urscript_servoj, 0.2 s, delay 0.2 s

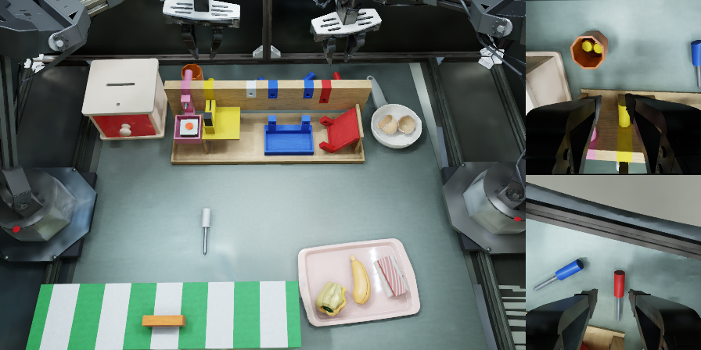R joints -52 27 -9 1 70 25, 366 -171 71, 0 3 -100, 23 -97 -3, 33. L joints 46 30 -24 -2 91 -44, 326 141 135, -12 7 -99, -1 -100 -7, 23. Camera -289 26 770, 44 -1 -90, -2 -100 1
servoj([-0.9068, 0.4740, -0.1535, 0.0160, 1.2227, 0.4427]) # right
rq_move(120) # right
servoj([0.8109, 0.5225, -0.4175, -0.0333, 1.5873, -0.7757]) # left
rq_move(160) # left

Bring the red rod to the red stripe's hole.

servoj([-0.9117, 0.4952, -0.1429, 0.0068, 1.2233, 0.4496]) # right
rq_move(119) # right
rq_move(163) # left
